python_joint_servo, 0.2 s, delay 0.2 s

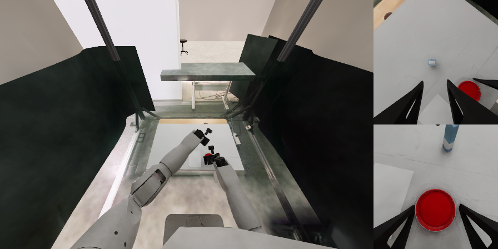R joints 4 -4 11 86 -1 -46 3, 547 -132 21, 55 13 -82, 22 -98 0, 89. L joints 33 8 -49 -61 13 49 19, 663 -93 93, 32 -38 -87, -76 -65 1, 47. Torso joints -309. Base. Camera 160 62 876, 67 0 -75, 0 -100 0
right.servo_j([0.070, -0.070, 0.191, 1.496, -0.011, -0.809, 0.052])
right.gripper.move(0.089)
left.servo_j([0.577, 0.138, -0.854, -1.070, 0.225, 0.862, 0.338])
left.gripper.move(0.047)
torso.move(-0.309)
base.move(0.000, 0.000, 0.000)

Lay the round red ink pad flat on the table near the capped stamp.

right.servo_j([0.067, -0.069, 0.193, 1.496, -0.011, -0.808, 0.052])
right.gripper.move(0.090)
left.servo_j([0.579, 0.141, -0.846, -1.070, 0.219, 0.862, 0.338])
left.gripper.move(0.048)
